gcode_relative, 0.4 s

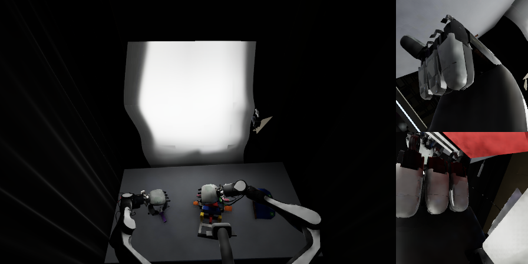R 389 -20 179, -28 6 -96, -23 -97 1, 71, tips 26 124 76, 31 27 84, 25 75 10, 40 75 -2, 55 74 -17. L 428 281 34, -62 -34 -70, 48 -88 0, 23, tips 35 -99 69, 35 -49 71, 16 -73 11, 31 -72 -3, 44 -72 -18. Camera -56 55 1193, 70 -2 -71, -4 -100 -2

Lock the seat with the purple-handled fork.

T1 G91 G1 X0.2 Y0.4 Z-10.2 A-0.7 B-1.3 C0.8 S26.3
T2 G91 G1 X0.0 Y0.0 Z0.0 A0.0 B0.0 C0.0 S30.4
